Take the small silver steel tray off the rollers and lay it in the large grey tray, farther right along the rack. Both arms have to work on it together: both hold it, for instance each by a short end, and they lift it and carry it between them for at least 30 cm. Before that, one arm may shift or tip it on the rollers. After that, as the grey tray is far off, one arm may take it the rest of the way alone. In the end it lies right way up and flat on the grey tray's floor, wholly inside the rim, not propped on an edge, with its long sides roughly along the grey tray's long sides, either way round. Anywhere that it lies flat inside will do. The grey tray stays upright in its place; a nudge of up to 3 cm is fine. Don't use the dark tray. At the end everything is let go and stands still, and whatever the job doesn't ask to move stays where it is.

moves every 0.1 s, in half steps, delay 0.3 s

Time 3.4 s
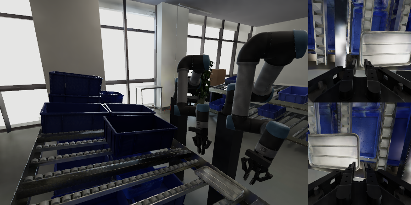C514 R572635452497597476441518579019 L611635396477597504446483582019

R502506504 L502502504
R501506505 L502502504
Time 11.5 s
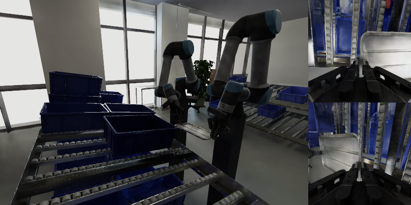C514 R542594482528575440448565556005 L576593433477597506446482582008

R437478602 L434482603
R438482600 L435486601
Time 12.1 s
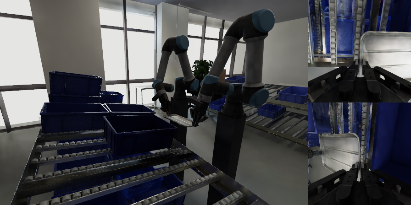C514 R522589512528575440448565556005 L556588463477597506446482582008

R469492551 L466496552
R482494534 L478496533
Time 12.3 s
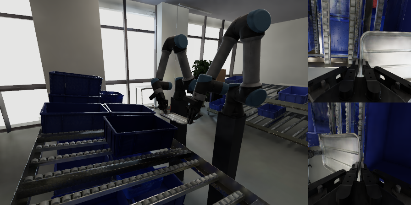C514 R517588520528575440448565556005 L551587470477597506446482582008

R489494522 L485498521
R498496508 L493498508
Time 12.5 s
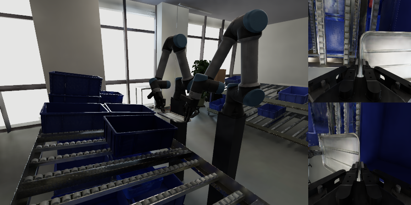C514 R514588524528575440448565556005 L549587474477597506446482582008

R500496504 L495500504
R502498501
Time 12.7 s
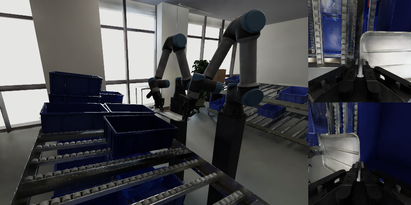C514 R512588527528575440448565556005 L547587477477597506446482582008

R503498502
R504496500
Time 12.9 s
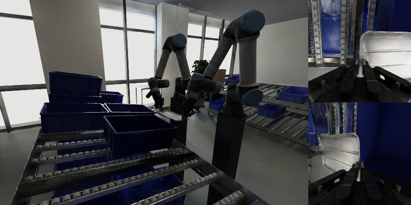C514 R512587527528575440448565556005 L546587478477597506446482582008

R504496500
R503498499
hold
R503498499
R503496499
R503496499
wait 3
L500498500500500500527
L500496500500500500527
L503490499500500500540
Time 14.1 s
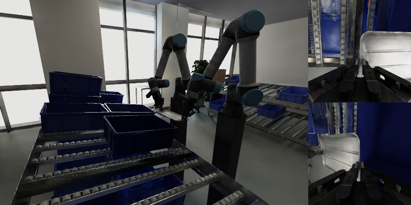C514 R512587527528575440448565556005 L546587478477597506446482582008

L505484499500500500531
R498500508498502499495 L509466496500500500536
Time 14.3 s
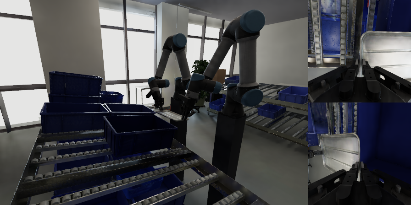C514 R512587527528575440448565556005 L546587478477597506446482582014

R492500514498504499495 L513454494500500500523
R478496533498510499495 L519432488501500503532
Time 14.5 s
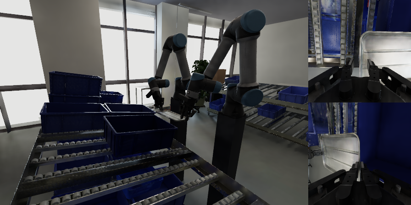C514 R512587527528574440448565556005 L547586478477597506446482582045

R468494546497512501495 L524422484501500503520
R451490571497520501495 L528414477499500502516
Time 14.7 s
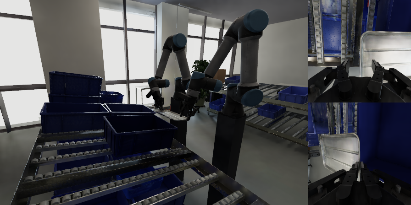C514 R512587528528574439449566556005 L548582478478597506446482582065

R441490583497524498495 L529416475
R425488606497536498495 L530426474
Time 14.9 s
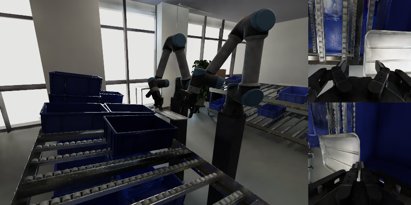C514 R509586532526574437451566557005 L550575477477597507446481582082

R417488618495542497495 L527434474
R411488629493552496495 L523450477
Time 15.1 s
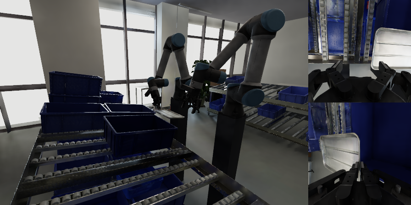C514 R505586537523573435454566559005 L551569475477597506446482582085

R410490630491556495495 L520458479
R411490633491564495495 L514474485
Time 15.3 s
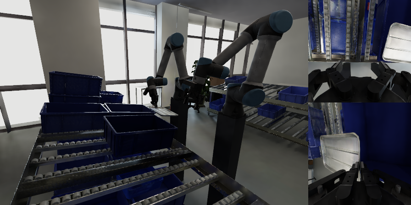C514 R499585547516572432462568563005 L554563473477597506446482582085

R410492635490568497495 L509482489
R410492635490572494495 L506492494
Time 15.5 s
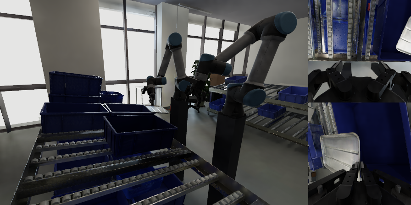C514 R489583562502570428478570567005 L556557471477597506446482582085

R411494633490574494495 L503496495
R415496631490576494495 L502498497
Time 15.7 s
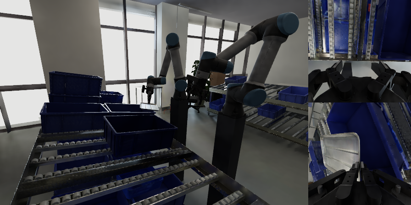C514 R480582574487568427493572569005 L557556470477597506446482582085

R419498627490576494495 L502498497
R421500623488574493495
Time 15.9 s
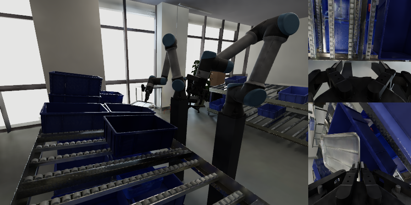C514 R472582586472566430511575566005 L557555470477597506446482582085

R424502622488574493495
R426504624488576493495
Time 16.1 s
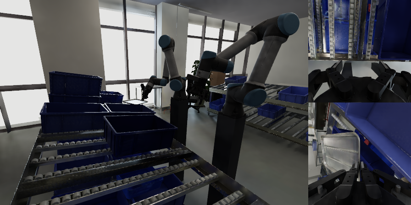C514 R464581598456564437527576559005 L557555470477597506446482582085

R425504625490576494495
R425506625490576494495
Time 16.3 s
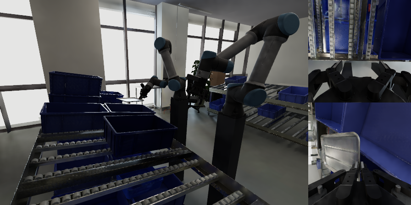C514 R459581606447563443538578551005 L557555470477597506446482582085

R425506625490576494495
R426508628488576493495
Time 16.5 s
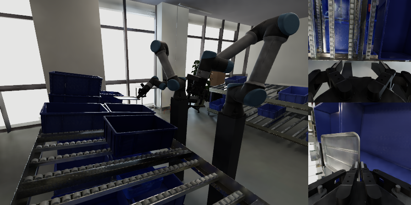C514 R450581620433562459553578533005 L557555470477597506446482582085

R426508628488576493495
R426510631490574494495
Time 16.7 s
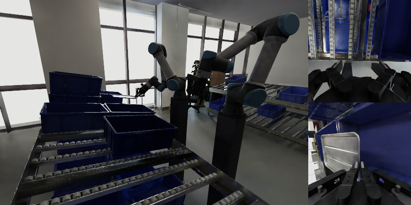C514 R443582632426562474560578517005 L557555470477597506446482582085

R425510632491576492495
R424512639491574492495
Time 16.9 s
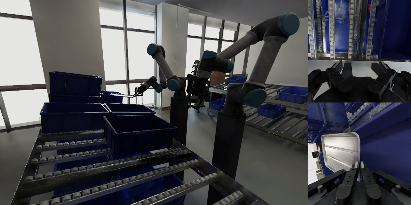C514 R437582643424564490564577498005 L557555470477597506446482582085

R424514639490574494495
R425514641491570495495
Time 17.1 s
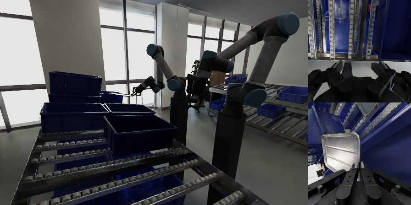C514 R430583655424565506563575481005 L557555470477597506446482582085

R426516640491568495495
R430518636491558495495
